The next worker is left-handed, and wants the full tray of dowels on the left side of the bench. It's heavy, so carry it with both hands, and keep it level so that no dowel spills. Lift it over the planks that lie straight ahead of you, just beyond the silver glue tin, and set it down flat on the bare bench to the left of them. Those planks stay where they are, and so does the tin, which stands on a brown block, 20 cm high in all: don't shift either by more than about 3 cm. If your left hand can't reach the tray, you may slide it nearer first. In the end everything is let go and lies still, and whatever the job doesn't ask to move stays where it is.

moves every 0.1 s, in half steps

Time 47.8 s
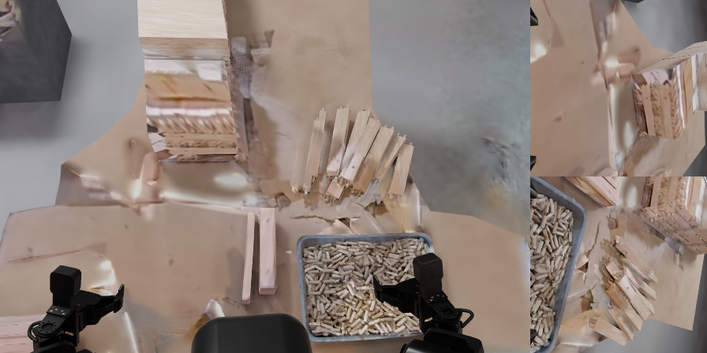C561 R576768344478560577596499528108e569759228 L411768339518559578597501477107e427761226

R504504500500500500460 L508502504500500500460
R508506500498502500460 L518506507498498498460
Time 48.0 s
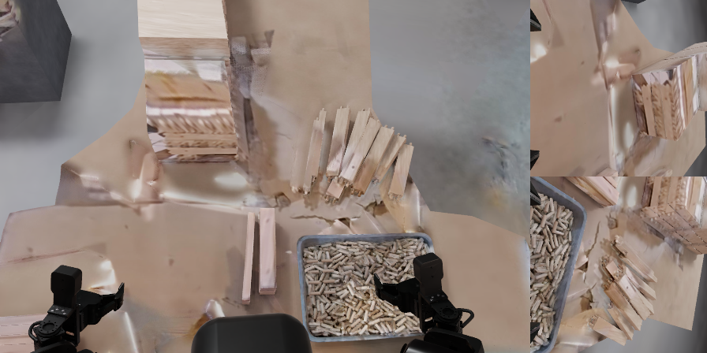C561 R576768344478560577596499528100e569759228 L411768339518560578597501477101e427761226

R518514499496502502460 L545512517498498496460
R524520503494504502468 L564514526498498496460
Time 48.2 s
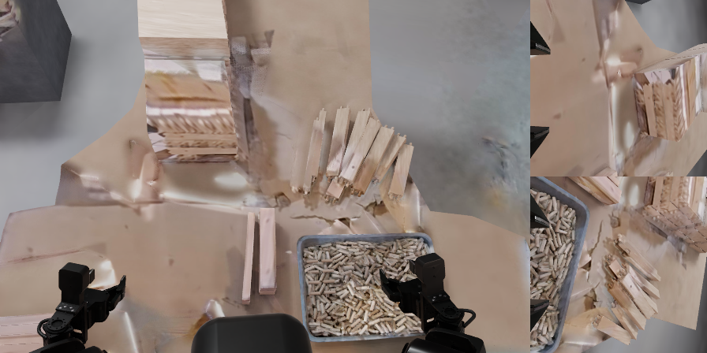C561 R578770344478561576596501527063e569759228 L416770341517561578598500479063e428762228

R518514503496504502481e524494499 L551510519500500496465e503504512
R520514503496502502490e526492496 L551508519500498496476e503504514
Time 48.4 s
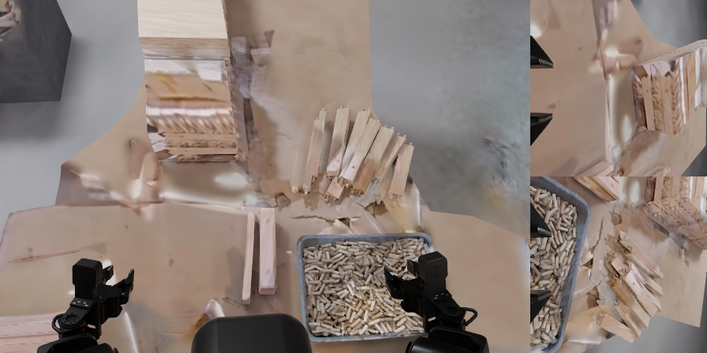C561 R580771344478562575597502526050e571758229 L421771343517561578598498480039e429762229

R530520498494504500500 L553516521496496496490
R534526500494506502500 L576516528496498494500
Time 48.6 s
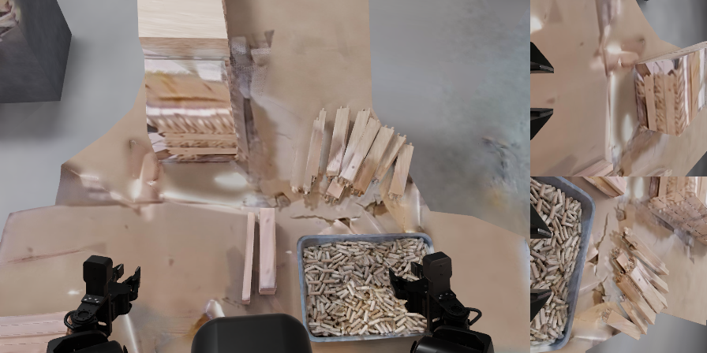C561 R583774344479564574597503524049e573758229 L426773345516562577598497482034e431763231

R520514501 L547508519
R524516501496502502500e522492501 L549510519500500496500
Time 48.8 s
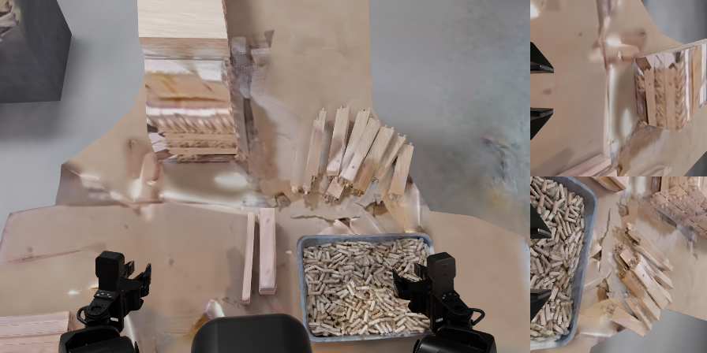C561 R585775344479564574597504523049e573758229 L430774347516562577598496483034e434764233

R532524502494504502500e530492504 L556516525498496496500
R546532501490506501500 L576520528496498492500
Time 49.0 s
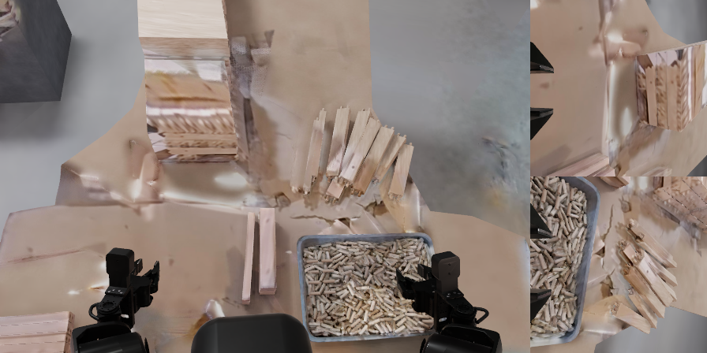C561 R588778344480566572597505522049e576757230 L436776349515563576599494485034e437764235

R526520500494504500500 L549510519e513504519
R524518503496504502500 L547510517498500496500e507502516
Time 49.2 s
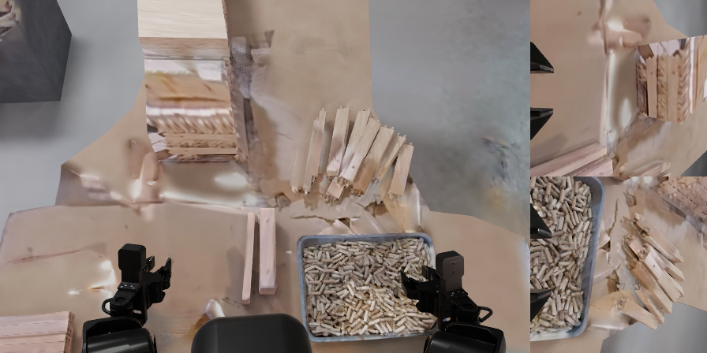C561 R591780344481568571598506520049e578757230 L441777351516563576599492485034e439765238

R532526502494504504500 L549516521496496498500
R540530502492506504500 L572518528496496494500
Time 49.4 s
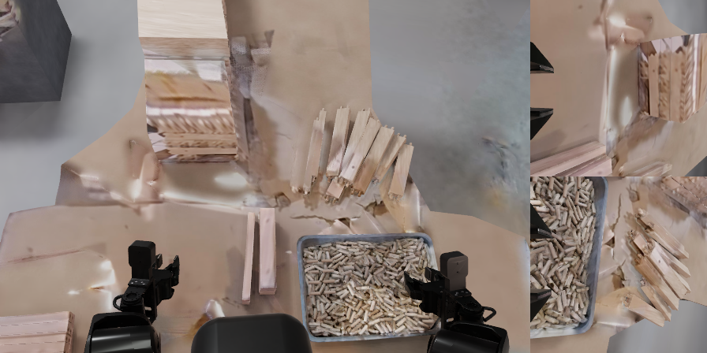C561 R594784344481569570598508518049e578757231 L447779354516564575599491487034e440765240

R526516502 L543510517
R524516503496504502500e522492505 L541512514496498498500
